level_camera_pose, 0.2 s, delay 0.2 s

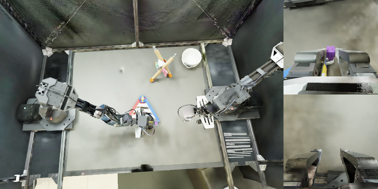R 265 896 204, -17 99 -3, -14 0 99, 33. L 61 967 189, 88 47 2, -2 9 -100, 15. Camera 1022, -1 94 34, 100 1 0
R566724301483599497486500599033 L515742297588547502498509400015

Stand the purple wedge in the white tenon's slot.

R566724301483599497486500599034 L515741299588547503498510400000
